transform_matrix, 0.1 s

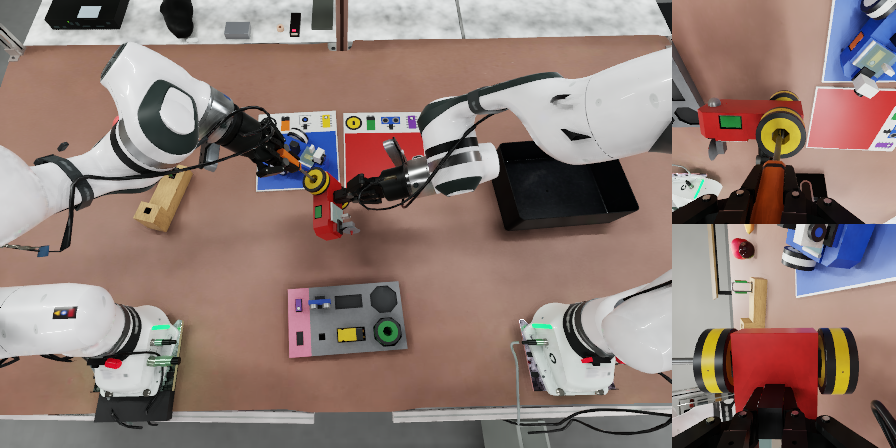R 311 18 165, -2 90 -43, 1 -43 -90, 19. L 336 123 284, 0 -60 -80, 100 2 -1, 21. Camera -56 18 936, 36 1 -93, 0 -100 -2
right matrix: 1.000 0.007 -0.020 0.311 0.021 -0.428 0.904 0.018 -0.002 -0.904 -0.428 0.165; gripper: 0.019
left matrix: -0.022 1.000 0.003 0.336 0.798 0.019 -0.602 0.123 -0.602 -0.011 -0.798 0.284; gripper: 0.021

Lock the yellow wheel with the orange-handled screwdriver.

right matrix: 1.000 0.007 -0.020 0.311 0.021 -0.427 0.904 0.018 -0.002 -0.904 -0.427 0.165; gripper: 0.000
left matrix: -0.024 1.000 0.002 0.337 0.797 0.020 -0.604 0.121 -0.604 -0.013 -0.797 0.281; gripper: 0.000
